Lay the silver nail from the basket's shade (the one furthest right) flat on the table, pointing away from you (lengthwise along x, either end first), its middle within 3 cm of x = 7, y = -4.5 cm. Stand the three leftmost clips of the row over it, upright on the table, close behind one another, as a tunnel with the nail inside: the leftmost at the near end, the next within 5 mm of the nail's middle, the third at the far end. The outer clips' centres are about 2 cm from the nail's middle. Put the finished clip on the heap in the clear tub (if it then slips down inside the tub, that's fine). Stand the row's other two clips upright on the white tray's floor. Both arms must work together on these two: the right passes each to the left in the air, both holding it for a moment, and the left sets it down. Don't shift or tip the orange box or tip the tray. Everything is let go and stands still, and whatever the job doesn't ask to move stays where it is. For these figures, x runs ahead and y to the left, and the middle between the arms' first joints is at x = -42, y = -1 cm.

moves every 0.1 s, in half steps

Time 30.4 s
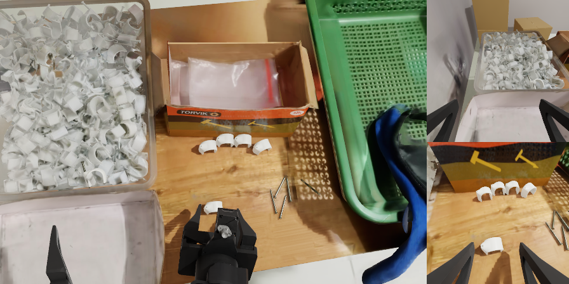C571 R519670278505554584600501494055e578646204 L453642265489536593599503511099e455653148

R512486501500464504500
R508484501500462504500
R504484500500462504500
R500482504502462504500
R499482506502462504500
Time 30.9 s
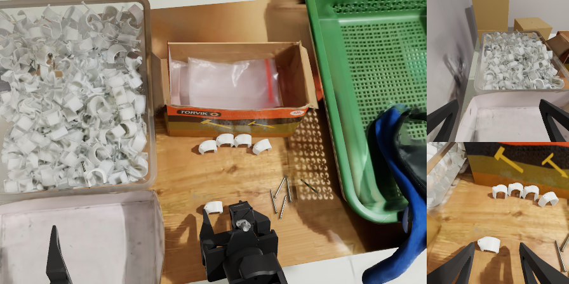C571 R520670278475556579596502529055e597642206 L453642265489536593599503511099e455653148

R501486506502464502500
R503486506502464502500
R501486506500464502500
R503486508500464502500
R501488510500464500500
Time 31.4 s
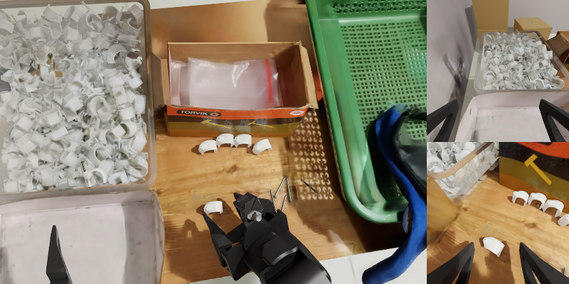C571 R519668279448556564580504561055e611633211 L453642265489536593599503511099e455653148

R507494513500466498500
R509504511498466498500e528466523
R513512511496466496500e522466524
R513510513496468498500
R514504522500468496500
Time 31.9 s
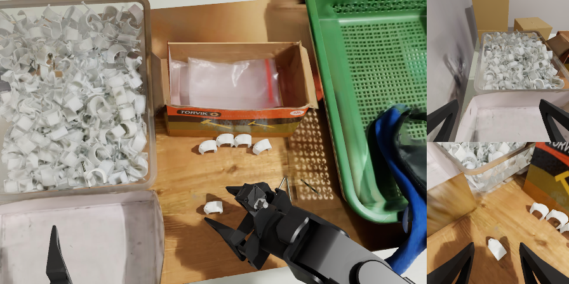C571 R518667279429557542553504584055e616624219 L453642265489536593599503511099e455653148

R514508518498466496500
R511514511496466496500
R513514511496468496495
R511512509496468496495
R509512509498468496490
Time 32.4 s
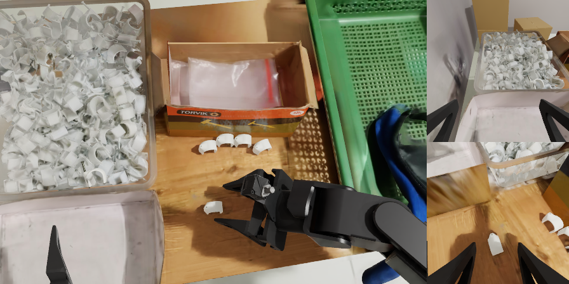C571 R520667279420558515521504598049e615614229 L453642265489536593599503511099e455653148

R503512506498466496493
R496512504498466496491
R490510503498468496494
R494508503498480498495
R493506505498488498500
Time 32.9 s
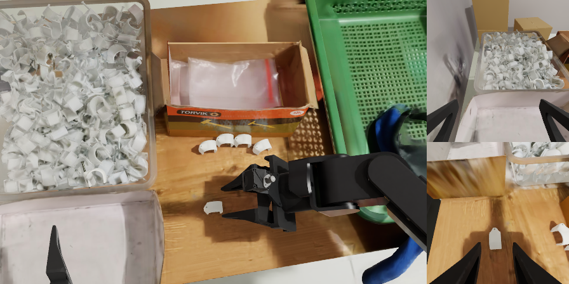C571 R521668280420560494495504600038e609607238 L453642265489536593599503511099e455653148

R494506497498494500500
R488504501
R486500497
R488502497
R488500495
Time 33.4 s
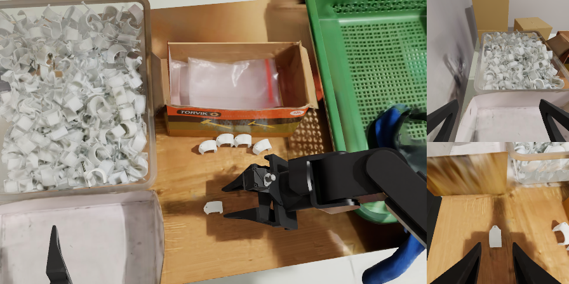C571 R521669280421560492494505600038e607606238 L453642265489536593599503511099e455653148

R490500497
R494500497
hold
hold
hold
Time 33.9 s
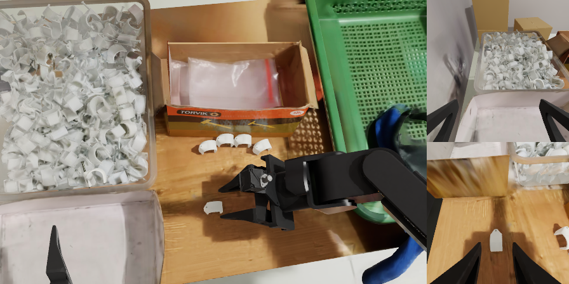C571 R520669279420560492493505600038e607606239 L453642265489536593599503511099e455653148

hold
R498508498505498494500
R498516498511496489500
R493516493513492489500
R487514487513490489500
R483508486511492493500
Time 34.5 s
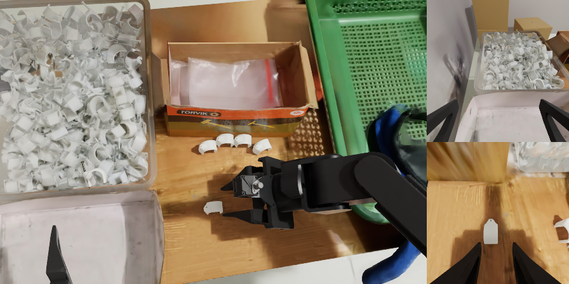C571 R521674281427568496492497600038e606606239 L453642265489536593599503511099e455653148

R483502486508492497500
R489500489506494499500
R491498489
R491496489
R493496491
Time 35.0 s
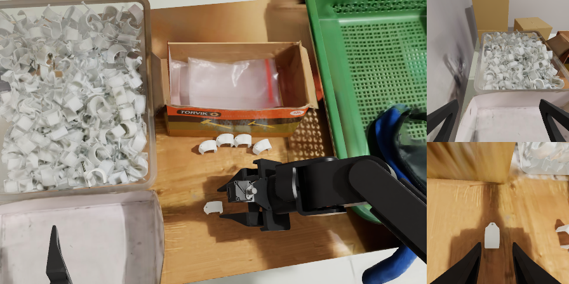C571 R520674280428569497490494599038e606607239 L453642265489536593599503511099e455653148

R495498491
R497498494
R498500496
hold
R500500498500500500470
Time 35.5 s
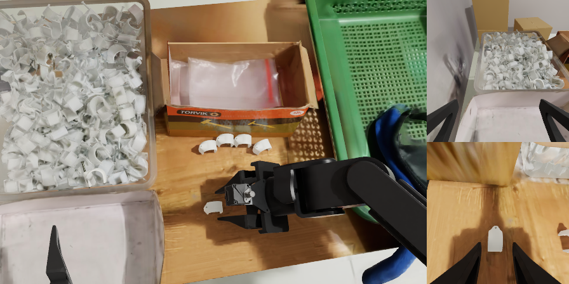C571 R520674280428569497489494599032e606607239 L453642265489536593599503511099e455653148

R500500500500500500470
R500500500500500500483
R502502500498500500493
R502502500498500500493
R502502502500502500493
R502494502498502500490 L506500501498506500500
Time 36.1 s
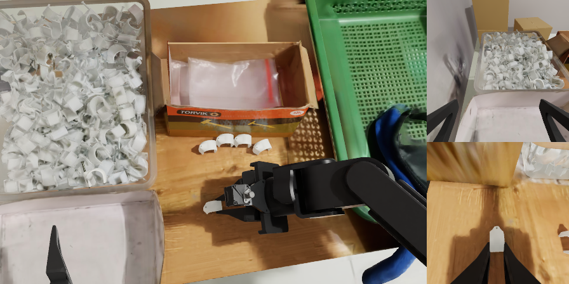C571 R519674279428569496489494599016e606606239 L454642265490536593599503510099e455653148

R502488500496502502490 L514502501498510500500
R502464502496502504490 L523502506496522502494
R500442500493502505490 L535504510492532499494
R498422504 L533498513494532503491
R501412510502502500490 L531496515496530504494
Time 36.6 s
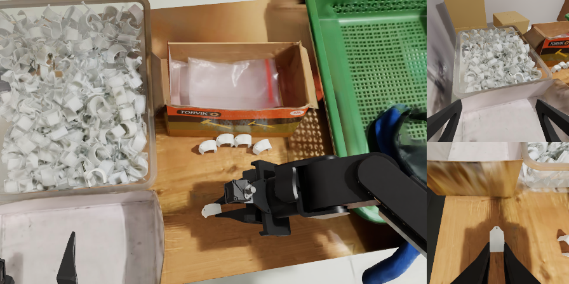C571 R518665277427568492491501600016e608605239 L461642266511540591599502487089e447651150

R499420508 L529502513496524502500
R496422504504500500490 L529504513494526503494
R498420500 L539504514492532503494
R500438504 L523500514496520504500
R501456506504498500490 L523502514494522503495
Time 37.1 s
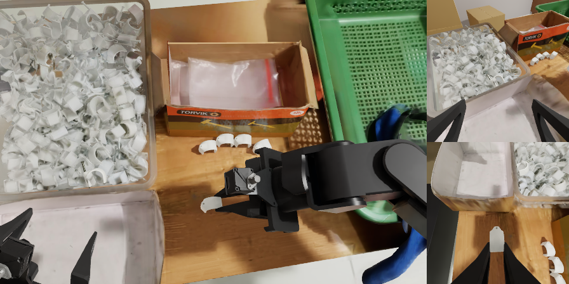C571 R517651276428569493490501600016e612599240 L470642268530545584594502465080e439648157

R504470504 L539506510492534503495
R501476506 L538502518493538507491
R503482506 L534504518491536505494
R505490507 L541508516491536505491
R505490507 L538508518491536507495
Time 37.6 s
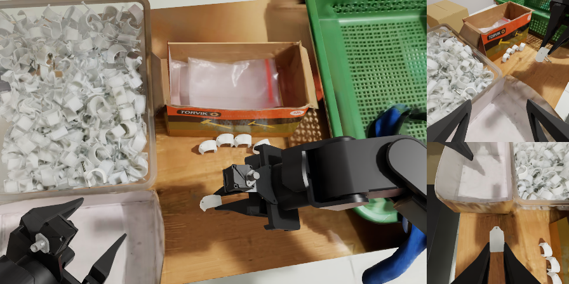C571 R516648277428569492490501600016e612598240 L482643270555551566576501436066e431642169

R507490507e507504495 L538508518493536507492
R505492507e507504495 L536508520493534509494
R503492506 L537510516491536509491
R504502498 L539508516493536507494
R504502498 L534508520493534509491
